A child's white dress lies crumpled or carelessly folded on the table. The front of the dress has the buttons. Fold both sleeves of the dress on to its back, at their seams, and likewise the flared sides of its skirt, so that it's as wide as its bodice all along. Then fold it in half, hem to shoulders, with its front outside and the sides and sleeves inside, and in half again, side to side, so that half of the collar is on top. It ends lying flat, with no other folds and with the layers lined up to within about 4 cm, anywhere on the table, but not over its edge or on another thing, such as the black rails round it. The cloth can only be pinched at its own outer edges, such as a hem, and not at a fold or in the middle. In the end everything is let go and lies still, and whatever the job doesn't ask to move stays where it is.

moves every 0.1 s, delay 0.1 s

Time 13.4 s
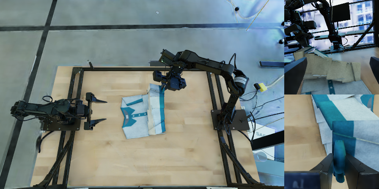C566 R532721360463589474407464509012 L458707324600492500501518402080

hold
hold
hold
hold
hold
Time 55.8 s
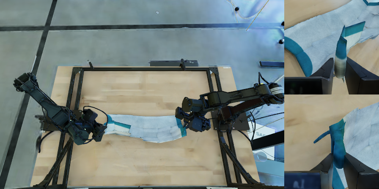C566 R559729309465589469409475532012 L456722307569571516563452439012

R500491509498503502490 L500487509505500500490
R500493506 L500491507504500500490
R500493506498502502490 L500491507504500500490
R500491508498501502490 L501489508504500499490
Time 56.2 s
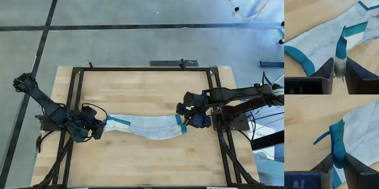C566 R559726312462587468410474536012 L455718310569570520563456436012

R500491510498502502490 L500487510505500499490
R500491509499502502490 L500488510505500499490
R500491509498502502490 L500488510505500500490
R500490509498502502490 L500487510505501500490
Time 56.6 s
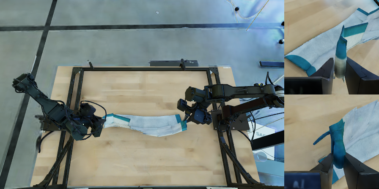C566 R559723315459585467412473539012 L455713314569568525563460433012

R501490509498502502490 L500487510505501499490
R500492507 L500490509504500499490
R500492508499502502490 L500490508504500500490
R500491509499502502490 L500489509505500500490
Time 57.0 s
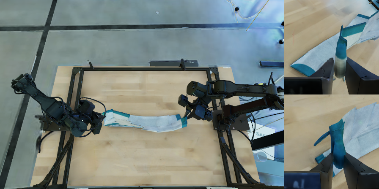C566 R559719319456583466414472542012 L455709317570566528562464430011

R500491510498502502490 L500488510505500499490
R500491509498501502490 L500488511505500499490
R500491510498502502490 L500488510505500500490
R500491510 L500488511505500500490
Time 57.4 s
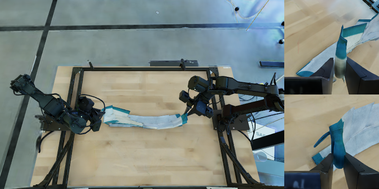C566 R559716322453581465416470545012 L455705321570564533562469428011

R500492510499502501490 L500488511504500500490
R501492509499502501490 L500489509504501499490
R500492509499502502490 L500489509504501500490
R500492509499502501490 L500489510504500500490
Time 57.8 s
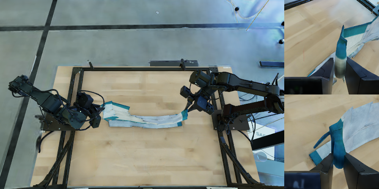C566 R559712326450580466418470548012 L455700325570562536561473426011

R500491510499502501490 L500488511505500499490
R500491510498502502490 L500489511505500499490
R500491510 L500488511505500500490
R500492511499502501490 L500488511504500500490
